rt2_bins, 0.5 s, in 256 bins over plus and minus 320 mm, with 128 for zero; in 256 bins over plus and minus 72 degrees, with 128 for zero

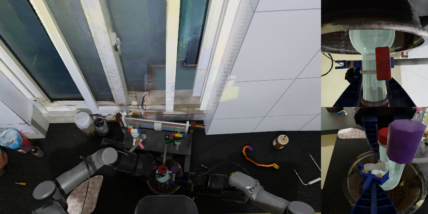R 281 -76 98, 18 91 -38, 98 -19 1, 0. L 321 -20 128, -12 -86 -50, 99 -14 0, 34. Camera 45 -24 1316, 45 1 -89, -1 -100 -2

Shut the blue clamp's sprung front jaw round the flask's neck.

0 126 135 128 128 128 112 255 128 128 128 128 128 128 255
